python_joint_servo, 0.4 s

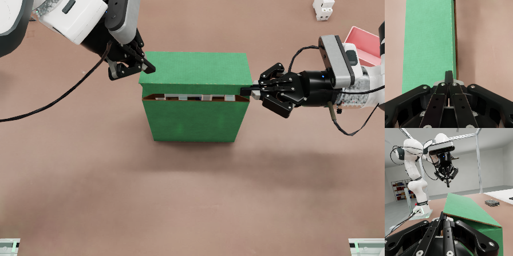R joints 65 0 -43 -153 108 101 -145, 342 -123 280, -1 100 -2, 99 1 -17, 3. L joints -13 -13 -30 -131 -42 135 74, 355 71 341, 0 -50 -86, -100 4 -3, 0. Camera 20 -6 834, 40 -1 -92, -1 -100 1
right.servo_j([1.138, 0.001, -0.755, -2.662, 1.887, 1.758, -2.534])
right.gripper.move(0.003)
left.servo_j([-0.234, -0.224, -0.526, -2.287, -0.731, 2.359, 1.298])
left.gripper.move(0.000)

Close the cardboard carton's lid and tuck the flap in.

right.servo_j([1.140, 0.017, -0.752, -2.678, 1.941, 1.740, -2.621])
right.gripper.move(0.000)
left.servo_j([-0.221, -0.143, -0.563, -2.198, -0.617, 2.348, 1.180])
